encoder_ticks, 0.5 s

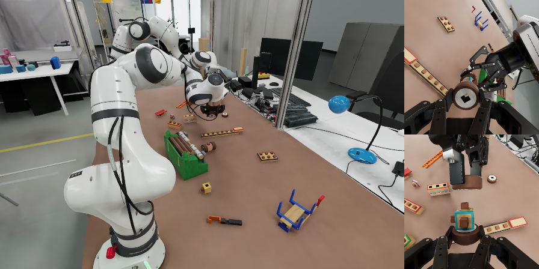R joints -96 -39 139 -99 78 149 -76, 504 70 166, 21 56 -80, 94 -34 1, 52. L joints -12 24 -10 -104 -55 114 61, 535 140 227, -26 -76 -60, -66 -32 68, 52. Camera 53 -936 716, 30 79 -53, 93 -36 0
953,1601,3630,924,2934,3743,1187,52,1917,2322,1935,867,1424,3349,2738,52

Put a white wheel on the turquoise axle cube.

957,1608,3629,919,2934,3743,1184,11,1916,2299,1935,840,1423,3355,2730,11
